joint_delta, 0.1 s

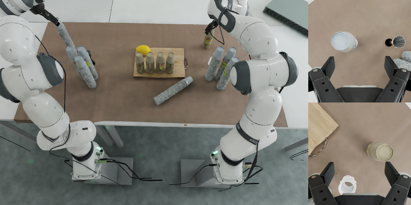R joints 20 14 -18 -97 18 122 -50, 680 -307 202, 18 20 -96, 72 -69 0, 83. L joints 10 6 8 -92 -17 107 61, 618 586 307, 24 -16 -96, -58 -81 -1, 83. Camera -272 -6 1130, 44 2 -90, 3 -100 -1

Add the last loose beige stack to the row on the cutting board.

R479539496543512488483499 L502549505561512481458501
